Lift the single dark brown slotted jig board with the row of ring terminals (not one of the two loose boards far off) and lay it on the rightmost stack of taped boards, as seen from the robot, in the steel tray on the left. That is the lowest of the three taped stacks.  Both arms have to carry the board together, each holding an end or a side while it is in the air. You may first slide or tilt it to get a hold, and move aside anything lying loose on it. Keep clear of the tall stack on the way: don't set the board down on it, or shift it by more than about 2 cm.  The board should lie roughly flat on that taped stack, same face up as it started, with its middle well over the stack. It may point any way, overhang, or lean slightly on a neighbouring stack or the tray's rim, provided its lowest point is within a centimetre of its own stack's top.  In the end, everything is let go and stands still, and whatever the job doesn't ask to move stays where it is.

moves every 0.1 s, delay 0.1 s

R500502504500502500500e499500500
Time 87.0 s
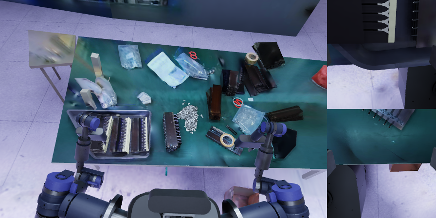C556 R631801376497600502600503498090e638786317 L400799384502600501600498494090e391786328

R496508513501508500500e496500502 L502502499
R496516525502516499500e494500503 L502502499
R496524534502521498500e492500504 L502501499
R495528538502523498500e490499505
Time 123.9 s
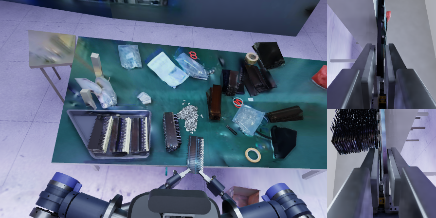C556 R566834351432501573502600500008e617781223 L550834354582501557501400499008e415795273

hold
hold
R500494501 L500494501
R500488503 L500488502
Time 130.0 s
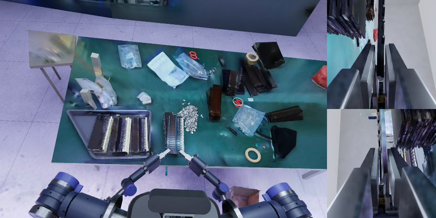C556 R529794371427501568501600500008e613787233 L513793372577501564501400500008e396791254

R489500500 L490499500e488499501
R487500501 L487500500e485499501
R486500501501499499500 L485500500501499501500
R486500501e499504509 L486500501
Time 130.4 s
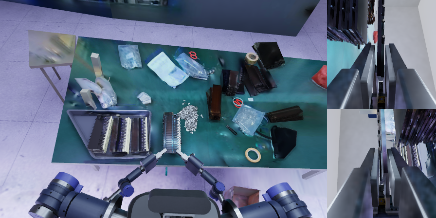C556 R524794371426501567500600499008e613788236 L508793372576501565501400500008e391790253

R486500501500498500500 L486500501
R486500502 L486500500500499500500
R489500502 L489500500
R489500501 L489500501
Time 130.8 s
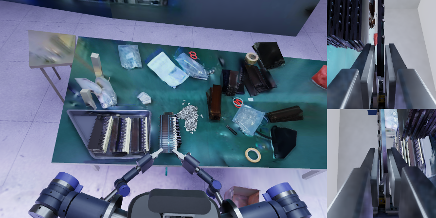C556 R519794372424501565500600499008e612790240 L502793372575501566501400500008e387790253

R487500501501499499500 L487500501500499500500
R486500501e501504510 L486500500
R486500501e502504510 L486500500
R486500501500499500500 L486500501500499500500
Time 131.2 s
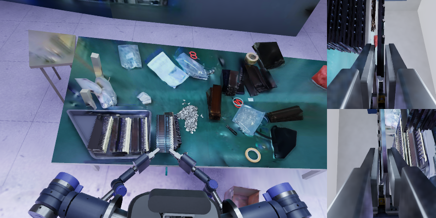C556 R513794372424501565501600499008e610791242 L497793373575501567501400500008e382788252

R486500502 L486500501
R489500501 L489499500
R489500501501499500500 L489500500500499500500
R487500501e501504511 L487500500
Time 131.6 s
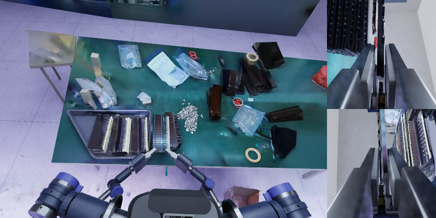C556 R508794373423500564500600500008e609792245 L492793373574501567502400499008e377787252

R486500502500499499500e502505513 L485499501500499500500
R486500502 L486500501
R485499501501499500500 L486500501500499500500
R485500501 L486500500e491495496
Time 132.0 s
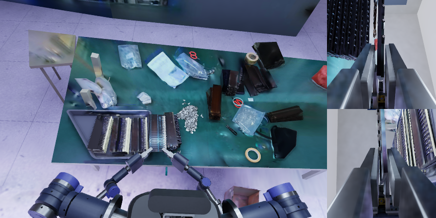C556 R502794374422501563500600499008e608793249 L486793374573501568502400500008e372785252

R489500501500499500500e502504511 L489499500501499500500
R490501501e505505513 L489500500500499500500
R488501502 L488502501
R486502502500499499500 L486501501
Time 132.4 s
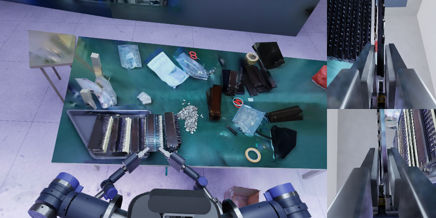C556 R497794374421501562500600499008e607794252 L481794374572501569501400500008e368784252

R486502502 L486501501499499500500
R486502502500499499500 L486501501e493495496
R486501501e498502512 L486502501
R489501501e501503511 L489501500500499500500
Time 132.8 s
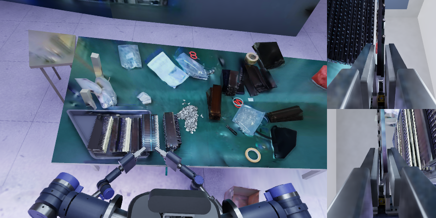C556 R491795375421502561501600498008e604794256 L475795375571502570501400502009e363782252

R490503501499499500500 L490502500
R488505501498500500500 L488504501498500500500
R487506502498500499500 L487505502
R487505502498500499500e498502512 L487504502498500500500
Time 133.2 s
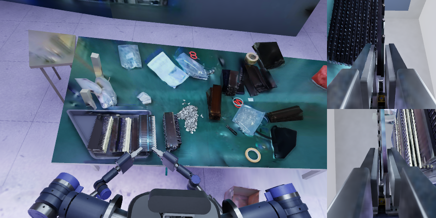C556 R486796376420503561501600495008e603795259 L470796375571503570501400504009e359779252

R487505502498500499500e499502513 L487505502497500500500
R487505502498500499500 L487505501
R490503501 L490503501499500500500
R491505501499500500500 L491504501498500500500
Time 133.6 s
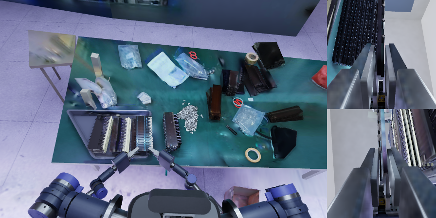C556 R481798377420506560501600492008e602795263 L465798376571506570501400507009e354777254

R489507502e499502512 L489506501
R488507502498500499500e500502515 L488507501498500500500
R488507502 L488507502497500500500
R488507502499500499500 L488506502
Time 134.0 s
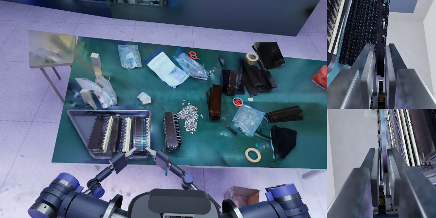C556 R476801377420508560501599489008e600795267 L460801377571508570501401511009e349775255

R490507502 L489506501498500499500
R492505501499500499500 L492504501
R495506501e503502510 L496506501
R498508501e504502507 L498507500
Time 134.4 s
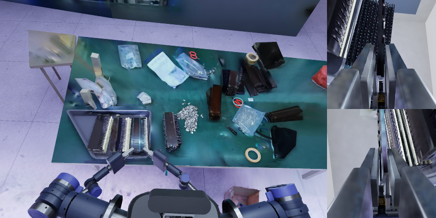C556 R473804378421509560502599487008e598795269 L457804377571509570500401513009e346773257

R500509501 L499508500e502502499
R499507500 L500507500e503502499
R500507500 L500507500
R500506500 L500505500
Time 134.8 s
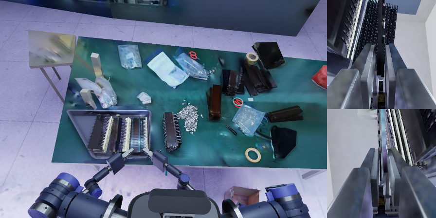C556 R472807378420509560502599487008e597795269 L456807377571509570500401513008e346773258

R499505500e499500500 L500505500
R499505500e500500502 L500505500
R500505501 L500504501
R500504500 L500503501
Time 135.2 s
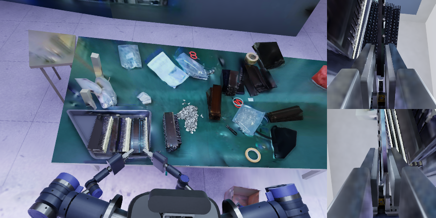C556 R472809378420509560502599487008e596794268 L456809377571509570500401513008e346773259

R500504500 L500502500
R500503500 L500503499
R500503500 L500503500
R500503500e503501504 L500502500
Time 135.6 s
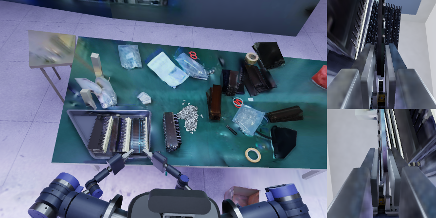C556 R472810378420509560502599487008e595794267 L456810377571509570500401513008e346773259

R500503501e504502505 L500502500
R500503501 L500502500
R500502500 L500502500
R500502500 L500501501
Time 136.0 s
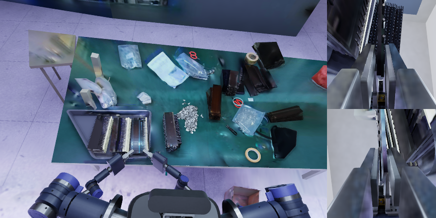C556 R472811378420509560502599487008e595794267 L456811377571509570500401513008e346773260

R500503500 L500502501
R499503500 L500502500
R499502500e502501503 L500502500
R500502500e503501504 L500502500
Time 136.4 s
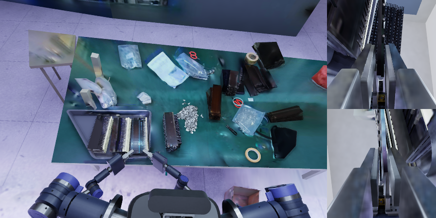C556 R472813378421509560502599487008e594794267 L456813377571509570500401513008e346774260

R501503501 L500502500
hold
hold
hold
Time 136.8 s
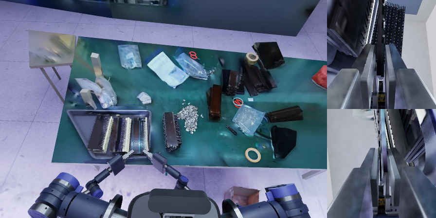C556 R472813378420509560502599487008e595794268 L456813377571509570500401513008e346774260

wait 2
R500500500500500500514 L500500500499500501514
R500500500500500500509 L500499501499500500508
R500500500500500497511 L500500500501500503511
R500500500501499494509 L499501500501500507509
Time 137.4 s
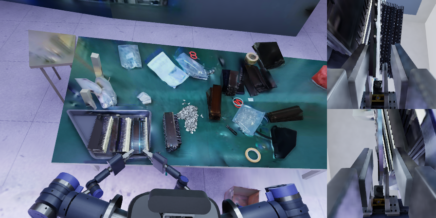C556 R472814378421511560503599485024e598795272 L456812378571509570500401513024e346774259

R501499500503499493515 L499500499500501508514
R502499500503499492512 L499500498500501507511
R504499497503499494509e536501554 L497500496500500506509
R509501498503499495506e521499525 L495500494500500505506
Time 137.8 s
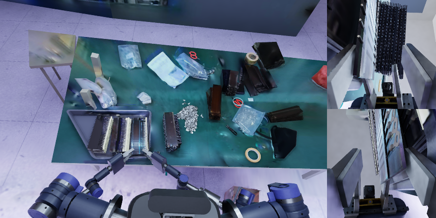C556 R473812379422517560513599490042e611797288 L456811377570515570510401512042e347773257

R509500494 L492500492
R511500493 L491501491
R512501492 L491501490
R512501491 L491501490
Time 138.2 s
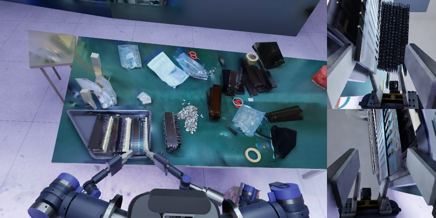C556 R477813375422518559514598490044e618797291 L453812373570517569512401512044e345771253

R512500492 L491501490
R511500493 L491501491
R509500494 L492501492
R508501494 L493501493
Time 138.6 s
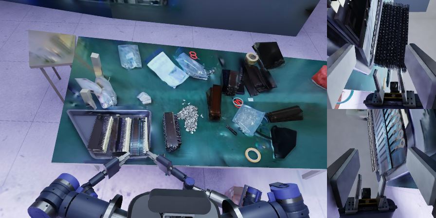C556 R481812372422518559514598490044e622798288 L449812370570517569512401512044e342767251

R507501495e505501489 L494501494
R507500495 L494501495
R505500496 L496501497
R504495497 L497495496
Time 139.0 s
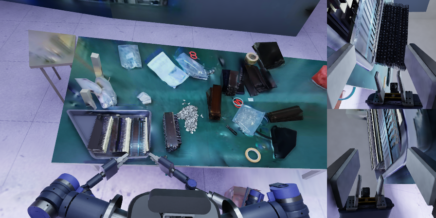C556 R484813370421518559515598490044e625798286 L447812368570517569512401512044e340764250

R505490497 L496490495
R506488496 L495489495
R506488496 L495489495
R504490497 L496491496
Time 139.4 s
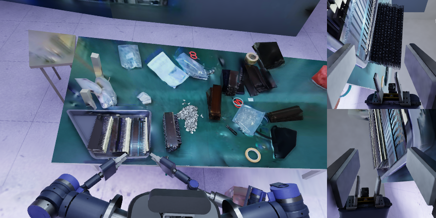C556 R486808368422518559515598489044e629797288 L445806366570516570512401511044e338762248

R502495499e501500497 L498496498
Re499501494
hold
hold
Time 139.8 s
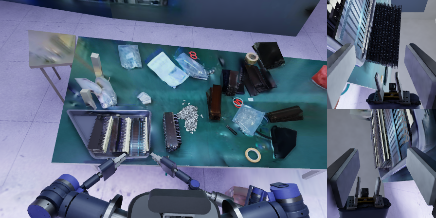C556 R487807368422518559515598490044e630797289 L445805366570516570512401512044e338761247

hold
hold
hold
hold
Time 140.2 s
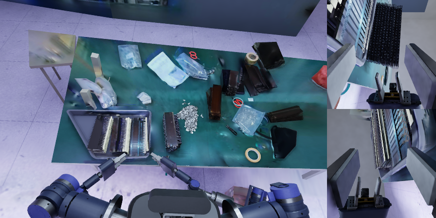C556 R487807368422518559515598490044e630797289 L445805366570517569512401512044e338761247

hold
hold
hold
hold
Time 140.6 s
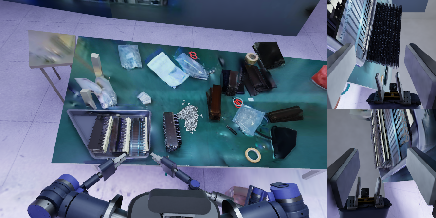C556 R487807368422518559515598490044e630797289 L445805366570517569512401512044e338761247

hold
hold
hold
hold
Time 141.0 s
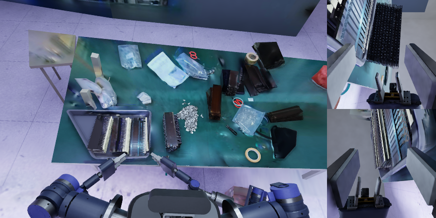C556 R487807368422518559515598490044e630797289 L445805366570517569512401512044e338761247

done
